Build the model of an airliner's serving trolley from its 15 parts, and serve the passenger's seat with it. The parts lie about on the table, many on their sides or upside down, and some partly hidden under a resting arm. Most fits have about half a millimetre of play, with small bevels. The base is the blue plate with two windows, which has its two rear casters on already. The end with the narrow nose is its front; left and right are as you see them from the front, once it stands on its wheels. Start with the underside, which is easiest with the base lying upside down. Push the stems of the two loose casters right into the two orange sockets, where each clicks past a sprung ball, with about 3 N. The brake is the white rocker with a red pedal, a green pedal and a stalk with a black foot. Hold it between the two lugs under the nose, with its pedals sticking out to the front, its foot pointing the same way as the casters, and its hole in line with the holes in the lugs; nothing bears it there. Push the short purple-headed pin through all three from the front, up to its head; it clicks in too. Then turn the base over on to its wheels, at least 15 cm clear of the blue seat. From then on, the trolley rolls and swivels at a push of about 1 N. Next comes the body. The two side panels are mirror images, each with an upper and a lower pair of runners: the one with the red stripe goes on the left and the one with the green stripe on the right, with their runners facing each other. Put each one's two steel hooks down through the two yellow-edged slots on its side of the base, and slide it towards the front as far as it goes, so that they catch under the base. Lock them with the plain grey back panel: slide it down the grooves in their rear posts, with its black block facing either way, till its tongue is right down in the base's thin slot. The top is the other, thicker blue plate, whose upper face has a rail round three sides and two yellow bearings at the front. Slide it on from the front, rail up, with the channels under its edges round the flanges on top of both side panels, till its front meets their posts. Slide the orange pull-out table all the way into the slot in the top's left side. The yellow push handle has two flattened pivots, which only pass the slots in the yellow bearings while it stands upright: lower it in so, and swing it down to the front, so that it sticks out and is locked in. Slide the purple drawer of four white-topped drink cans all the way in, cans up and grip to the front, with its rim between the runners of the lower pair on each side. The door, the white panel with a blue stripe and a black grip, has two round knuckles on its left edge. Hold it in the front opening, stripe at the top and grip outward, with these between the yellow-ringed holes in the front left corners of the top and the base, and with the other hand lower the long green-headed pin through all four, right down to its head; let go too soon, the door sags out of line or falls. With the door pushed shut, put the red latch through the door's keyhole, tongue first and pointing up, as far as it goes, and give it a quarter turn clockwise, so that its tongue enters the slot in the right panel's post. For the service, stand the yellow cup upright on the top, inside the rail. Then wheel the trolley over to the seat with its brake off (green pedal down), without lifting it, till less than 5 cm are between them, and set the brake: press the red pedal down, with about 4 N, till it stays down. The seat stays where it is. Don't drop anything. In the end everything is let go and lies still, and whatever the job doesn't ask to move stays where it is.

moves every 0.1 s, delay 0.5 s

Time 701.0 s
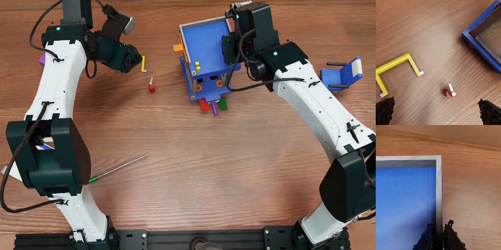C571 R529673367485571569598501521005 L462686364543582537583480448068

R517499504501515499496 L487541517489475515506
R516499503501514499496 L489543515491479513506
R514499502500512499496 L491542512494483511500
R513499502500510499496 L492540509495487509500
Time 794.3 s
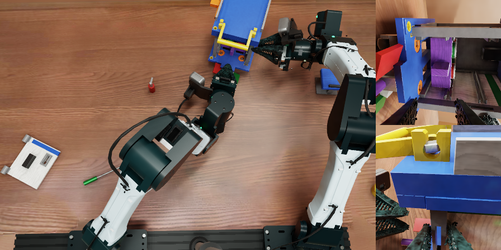C571 R545689371404517521521501598012 L528704362524518595507402516029

L470507490493514509500
L474512491494513510500
L476509490494515510500
L475509487493518512500
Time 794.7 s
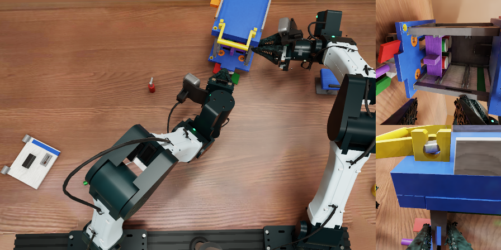C571 R545689371404517521521501598012 L524694353526529592513404526029

L479508489495516510500
L477505490496517510500
L475509486494520512500
L479509488495516510500
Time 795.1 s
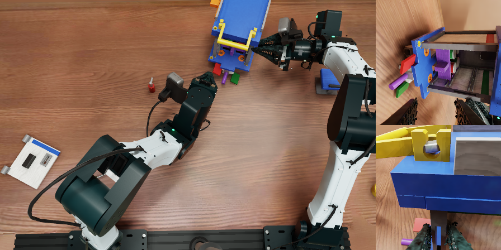C571 R545689371404517521521501598012 L514694350531537588521408532029

R499500499 L479505488496518509500
R498500498 L475508484494520511500
R497500498 L478507488496517509500
R496500495 L478504488498518509500
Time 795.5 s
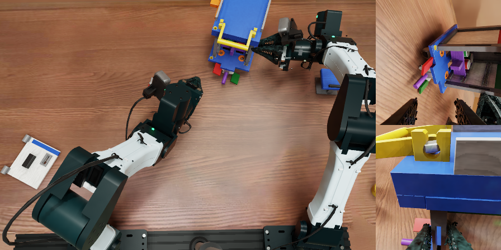C571 R545689371404517521521501598012 L504695347537547580535413535029

R494501491500498501490 L475507484495520510500
R493501490 L478505489496517508500
R491501488 L478499492499519508500
R489501485 L476496492499521509500
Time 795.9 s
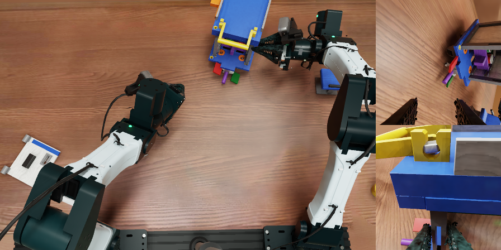C571 R545689372404518521522501598012 L493697343541557571548420536029

R489500486 L480491498502517507500
R488501484 L479487502504519507500
R486501483 L474490498501520508500
R486501484499497500490 L477491501502517507500
